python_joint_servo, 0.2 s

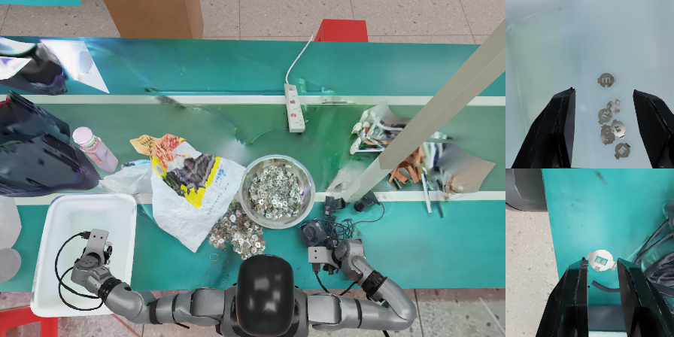R joints 0 -80 11 -45 6 45 71, 128 -201 84, -14 20 -97, 99 -2 -15, 21. L joints 7 76 22 56 -18 6 -53, 154 526 78, 51 19 -84, -10 -95 -28, 44. Camera 26 46 1149, 37 0 -93, 4 -100 2
right.servo_j([0.002, -1.402, 0.187, -0.792, 0.110, 0.783, 1.241])
right.gripper.move(0.021)
left.servo_j([0.127, 1.323, 0.383, 0.979, -0.315, 0.104, -0.924])
left.gripper.move(0.044)

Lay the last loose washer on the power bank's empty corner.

right.servo_j([0.360, -1.482, -0.200, -0.492, 0.168, 0.557, 1.301])
right.gripper.move(0.000)
left.servo_j([0.153, 1.431, 0.444, 1.025, -0.392, 0.219, -1.136])
left.gripper.move(0.080)
